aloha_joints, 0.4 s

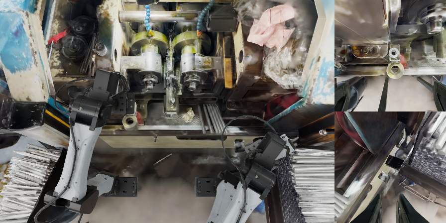R joints -32 37 55 -71 13 22, 120 -351 230, 37 -50 -78, -84 -54 -6, 22. L joints -15 78 98 -85 -7 -14, 275 176 308, 44 0 -90, 0 -100 0, 98. Camera -17 -1 1064, 32 0 -95, 0 -100 0
[-0.262, 1.365, 1.713, -1.478, -0.118, -0.237, 1.00, -0.555, 0.642, 0.960, -1.244, 0.233, 0.387, 0.23]

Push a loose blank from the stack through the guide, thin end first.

[-0.262, 1.365, 1.713, -1.478, -0.118, -0.237, 1.00, -1.024, 0.672, 0.992, -1.084, 0.020, 0.312, 0.22]
